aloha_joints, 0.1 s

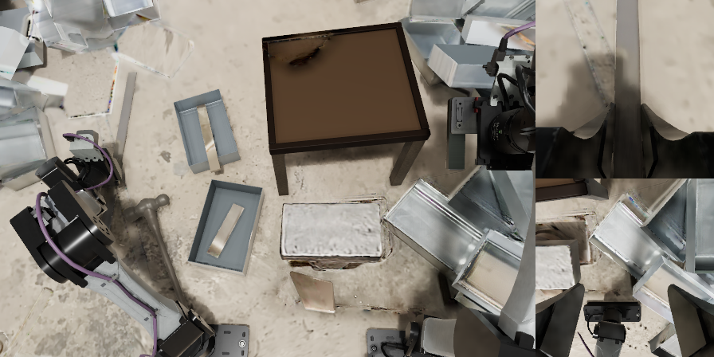R joints -12 86 111 -88 -5 -10, 274 -271 316, 45 -1 -89, -2 -100 0, 87. L joints 45 124 63 28 38 21, 424 503 19, 90 2 -43, 3 -100 1, 26. Camera -9 -3 884, 40 10 -91, 4 -99 -10
[0.783, 2.172, 1.097, 0.491, 0.665, 0.369, 0.29, -0.210, 1.505, 1.929, -1.537, -0.087, -0.177, 1.00]

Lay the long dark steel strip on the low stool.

[0.781, 2.027, 1.157, 0.258, 0.687, 0.387, 0.00, -0.210, 1.505, 1.929, -1.537, -0.087, -0.177, 1.00]
